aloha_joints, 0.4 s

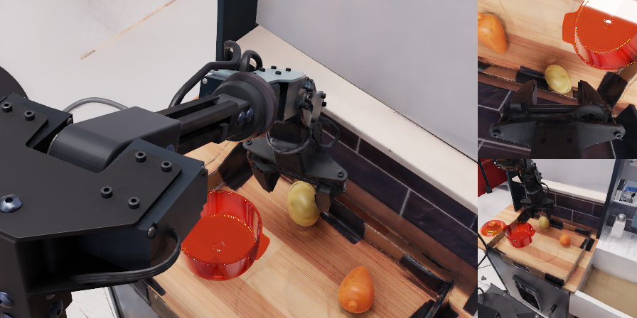R joints 21 10 23 -5 43 6, 319 109 65, 22 -1 -97, -32 94 -9, 48. Camera 12 -132 597, 43 45 -79, 73 -69 0
[0.360, 0.176, 0.403, -0.089, 0.750, 0.097, 0.92]

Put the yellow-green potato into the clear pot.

[0.364, 0.182, 0.408, -0.104, 0.745, 0.102, 0.92]
